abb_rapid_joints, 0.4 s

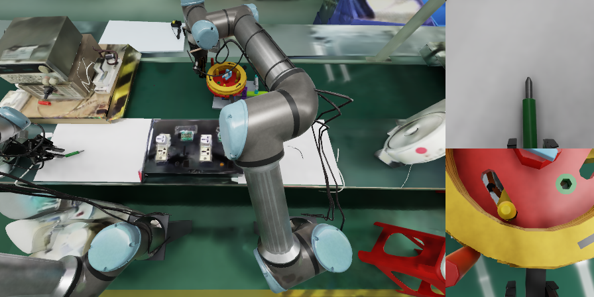R joints 111 -39 43 -94 -90 -54, 725 106 134, -1 1 -100, -96 27 1, 26. L joints 138 -63 101 -117 -110 -61, 339 743 39, 13 -36 -92, -94 -35 0, 25. Camera 76 1 753, 38 0 -93, 1 -100 0
T_ROB_R: MoveAbsJ [110.5,-38.7,42.9,-94.2,-89.6,-53.7], vmax, fine, tool0;
T_ROB_R: g_MoveTo 26.0;
T_ROB_L: MoveAbsJ [137.8,-63.4,101.1,-117.1,-109.7,-60.9], vmax, fine, tool0;
T_ROB_L: g_MoveTo 25.1;

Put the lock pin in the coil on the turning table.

T_ROB_R: g_MoveTo 25.9;
T_ROB_L: MoveAbsJ [137.5,-62.5,102.1,-118.9,-109.7,-61.2], vmax, fine, tool0;
T_ROB_L: g_MoveTo 26.0;
